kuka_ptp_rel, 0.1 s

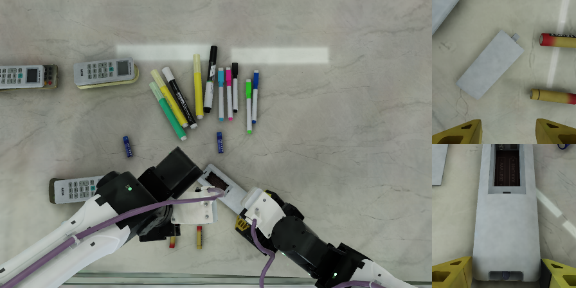R joints 56 84 13 30 3 4, 186 -58 14, 48 57 -67, 77 -64 0, 44. L joints -46 91 55 -51 4 39, 180 97 55, -2 -11 -99, -100 -8 3, 35. Camera 151 -1 847, 20 1 -98, 0 -100 -1

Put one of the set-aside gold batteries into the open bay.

R: GRIP(33.9)
L: PTP_REL {A1 -1.22, A2 1.79, A3 1.89, A4 -2.89, A5 -0.08, A6 -10.64}
L: GRIP(34.2)
